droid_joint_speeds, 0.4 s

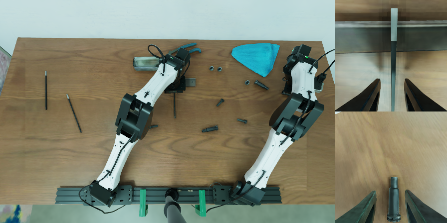R joints -25 147 129 -61 35 83, 442 -567 58, -10 -58 -81, -93 34 -13, 36. L joints -30 148 132 -69 3 -29, 448 -10 31, 6 -7 -100, 1 -100 7, 31. Camera 33 34 909, 34 -2 -94, 0 -100 2

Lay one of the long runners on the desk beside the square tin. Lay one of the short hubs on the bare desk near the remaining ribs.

[0.00, 0.00, 0.00, 0.00, 0.00, 0.00, 0.61, -0.09, -0.25, -0.12, 0.09, -0.02, 0.10, 0.65]
